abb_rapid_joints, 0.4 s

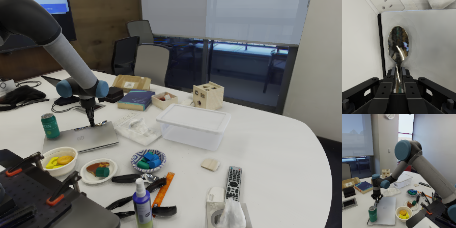R joints -165 -36 90 -144 -90 54, 620 299 46, -1 0 -100, -64 -77 0, 9. Camera -69 -619 641, 76 46 -46, 51 -86 -2
MoveAbsJ [-165.5,-35.6,89.5,-143.7,-89.9,54.1], vmax, fine, tool0;
g_MoveTo 8.7;

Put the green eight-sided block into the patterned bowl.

MoveAbsJ [-165.5,-38.0,89.9,-141.6,-89.9,54.1], vmax, fine, tool0;
g_MoveTo 73.0;
